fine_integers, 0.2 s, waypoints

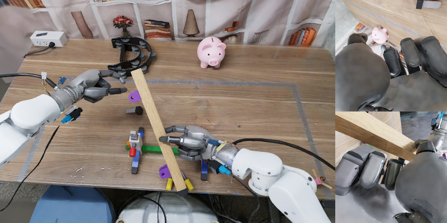R 397 23 189, -14 99 3, -64 -12 76, 26, tips -37 -147 233, -36 -183 234, -9 -140 134, 11 -142 126, 27 -153 114. L 557 153 218, 9 -88 -46, 89 27 -35, 38, tips -42 145 229, -41 192 229, -13 148 138, 9 151 137, 24 157 119. Camera 111 -3 786, 53 2 -85, 3 -100 0
39731,2291,18900,-7955,17741,19308,2646,-3708,-14689,23318,-3634,-18311,23367,-864,-13986,13397,1110,-14212,12623,2717,-15264,11388,55709,15320,21799,11461,19502,-11110,3825,-4241,14512,22863,-4124,19190,22891,-1298,14836,13835,900,15083,13729,2399,15727,11942

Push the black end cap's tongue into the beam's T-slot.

39750,2276,18910,-7965,17735,19313,0,-3725,-14658,23326,-3635,-18315,23368,-864,-13986,13397,1110,-14212,12623,2713,-15278,11379,56406,14931,19499,13180,19976,-9998,4068,-4240,14516,22862,-4120,19180,22889,-1298,14836,13834,899,15083,13729,2399,15727,11942
